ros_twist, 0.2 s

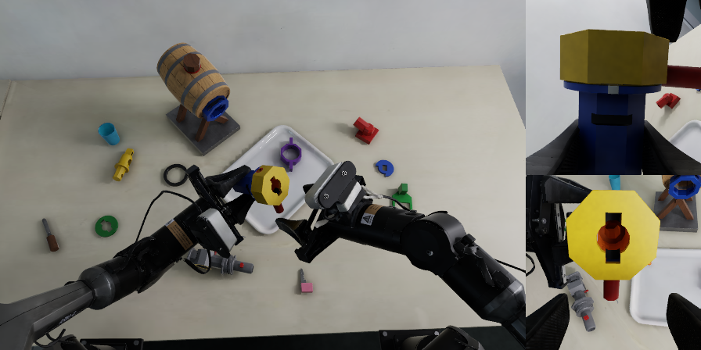R 226 -65 277, 44 68 -59, 77 -62 -13, 74. L 280 16 262, 64 -77 -1, -47 -39 -79, 41. Camera 2 -4 857, 44 -1 -90, -3 -100 0

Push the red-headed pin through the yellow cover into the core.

right_twist: {linear: {x: 0.023, y: -0.016, z: -0.034}, angular: {x: -0.30, y: -0.27, z: 0.10}}
right_gripper: {position: 0.082}
left_twist: {linear: {x: 0.009, y: -0.017, z: -0.028}, angular: {x: 0.16, y: 0.01, z: -0.04}}
left_gripper: {position: 0.028}
